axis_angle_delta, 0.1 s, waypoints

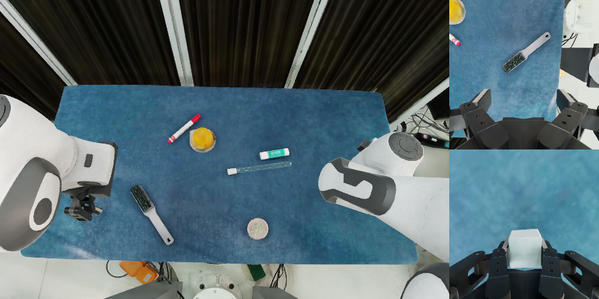R 432 -373 49, -1 0 -100, -59 -80 1, 34. L 328 250 301, -2 -1 -100, -100 -3 2, 85. Camera 209 -22 907, 35 2 -94, 6 -100 0

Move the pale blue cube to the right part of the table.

right position: 0.1 -0.6 -1.5; rotation: -0.13 -0.95 -0.29 1.0; gripper: 0.0
